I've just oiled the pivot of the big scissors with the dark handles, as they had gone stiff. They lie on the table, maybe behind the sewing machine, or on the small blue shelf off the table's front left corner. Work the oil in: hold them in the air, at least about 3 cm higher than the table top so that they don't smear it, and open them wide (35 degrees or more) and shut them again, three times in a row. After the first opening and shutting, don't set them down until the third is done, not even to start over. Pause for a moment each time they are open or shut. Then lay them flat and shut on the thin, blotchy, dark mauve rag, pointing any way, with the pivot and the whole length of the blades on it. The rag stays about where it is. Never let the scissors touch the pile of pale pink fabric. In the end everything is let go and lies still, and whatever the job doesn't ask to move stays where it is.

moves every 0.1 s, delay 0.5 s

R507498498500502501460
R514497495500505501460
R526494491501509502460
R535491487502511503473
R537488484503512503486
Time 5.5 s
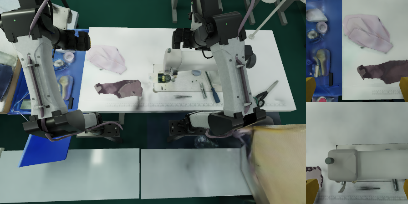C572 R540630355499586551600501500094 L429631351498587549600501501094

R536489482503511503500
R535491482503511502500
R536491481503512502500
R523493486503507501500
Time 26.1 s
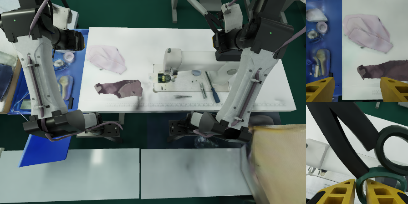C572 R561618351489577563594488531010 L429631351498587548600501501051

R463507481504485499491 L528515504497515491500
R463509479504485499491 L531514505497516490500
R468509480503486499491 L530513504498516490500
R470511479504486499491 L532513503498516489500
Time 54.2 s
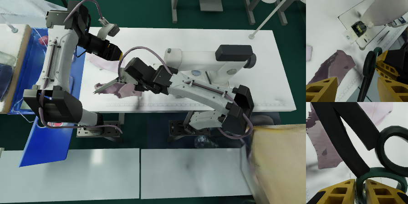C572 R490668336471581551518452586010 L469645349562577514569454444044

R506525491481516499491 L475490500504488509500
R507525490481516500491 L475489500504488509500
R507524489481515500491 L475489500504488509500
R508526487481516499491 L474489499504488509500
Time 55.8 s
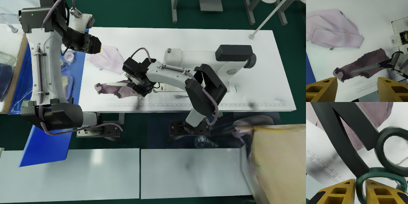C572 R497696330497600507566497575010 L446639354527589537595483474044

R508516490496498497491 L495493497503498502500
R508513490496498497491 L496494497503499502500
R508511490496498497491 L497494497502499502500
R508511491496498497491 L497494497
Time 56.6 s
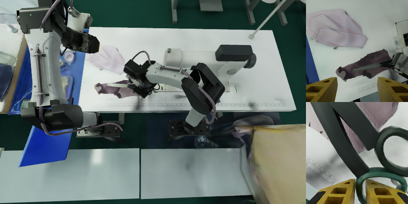C572 R497700329497600505567498574010 L444639354524589539596485476044

hold
hold
hold
hold
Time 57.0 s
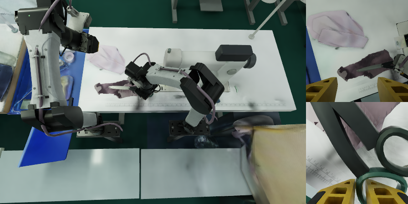C572 R499703327499600503567499574010 L443637353522589540596486477044

hold
R501502500500501500491
R501505500500502500491
R502507499500503500491
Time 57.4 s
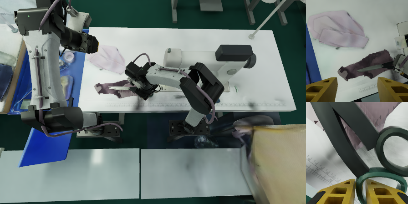C572 R499703327499600502567499575010 L443637353522589541596487477044

R502507498500504500491
R501507499500504500491
R501507500500504500491
R501507500499503499491
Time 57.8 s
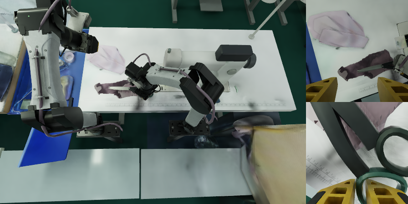C572 R499704327499600502566499575010 L443637353522589541596487477044

R501507499499503499491
R501509499
R503509499500503498491
R500500500500500500491
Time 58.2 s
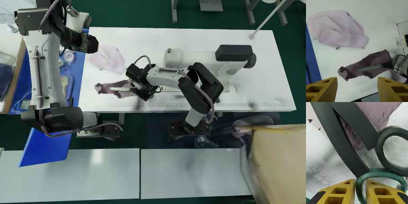C572 R499706327498600503567499574010 L443637353522589541596487477044

R500500500
hold
hold
R500499501500500500519
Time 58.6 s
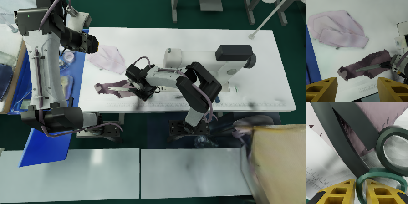C572 R498708327496600502567501574010 L443637353522589541596487477044

R500499501500500500519
R500497501500500500514
R500495501
R499492501
R497489502
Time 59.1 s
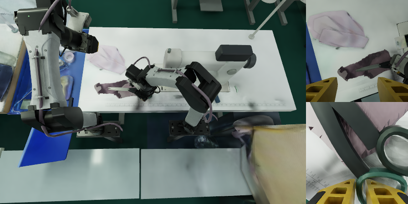C572 R497708327496600502567501574012 L443637353522589541596487477044

R495485504
R492481506502500502500
R491473507503500503500
R491465507503500504500
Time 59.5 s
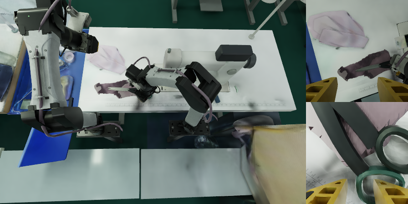C572 R498708327496600502567501574027 L443637353522589541596487477044

R491449508504501505500
R489436508504501506500
R489439509505501506500
R490449508505501506500
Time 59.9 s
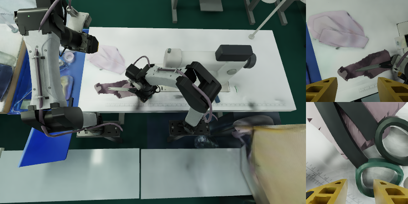C572 R499706326499600500567501574027 L443637353522589541596487477044

R493468505504501505500
R495480504503501504500
R496486503503501504500
R496487503503501504500
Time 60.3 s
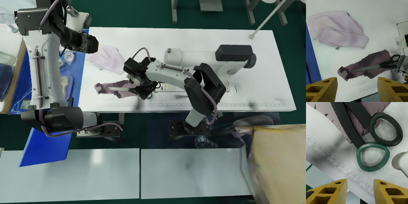C572 R499693326500600499567500574027 L443637353522589541596487477044

R496487503503501504500
R496487503503501504500
R496488503502500503500
R497492502
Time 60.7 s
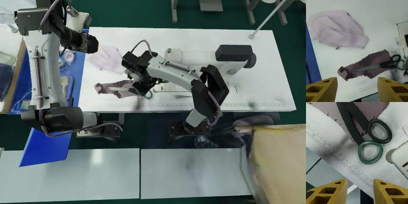C572 R498687327499600500567501574027 L443637353522589541596487477044

R499497501
hold
hold
hold
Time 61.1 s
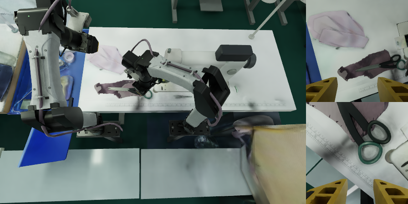C572 R497685328497600502567501574027 L443637353522589541596487477044

hold
hold
hold
hold
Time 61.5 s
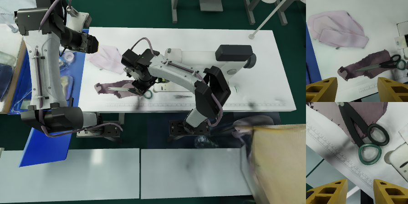C572 R496683328496600502567501574027 L443637353522589541596487477044

hold
hold
hold
hold
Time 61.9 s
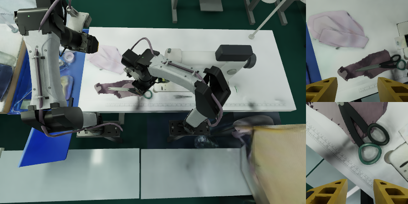C572 R496683328496600502567501574027 L443637353522589541596487477044

hold
hold
hold
hold
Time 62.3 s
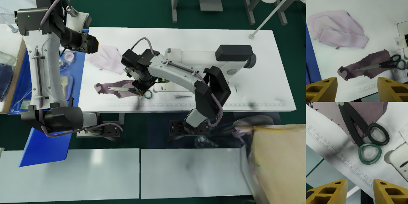C572 R496683328496600502567501574027 L443637353522589541596487477044

done
